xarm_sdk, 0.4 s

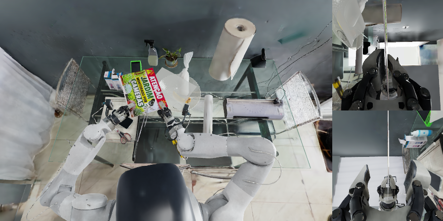R 497 7 277, 87 50 -1, -1 -1 -100, 66. L 500 156 278, 72 -69 -1, 1 -1 100, 2. Camera 77 -32 1069, 45 1 -90, 3 -100 0
right.set_servo_cartesian([497.5, 7.1, 277.0, -90.9, -0.2, -59.9])
right.set_gripper_position(447)
left.set_servo_cartesian([500.3, 155.9, 277.7, 90.8, -0.1, 46.4])
left.set_gripper_position(16)

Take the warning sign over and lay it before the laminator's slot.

right.set_servo_cartesian([497.6, 6.8, 276.8, -90.9, -0.1, -59.9])
right.set_gripper_position(413)
left.set_servo_cartesian([499.0, 155.0, 277.3, 90.9, -0.1, 46.5])
left.set_gripper_position(0)
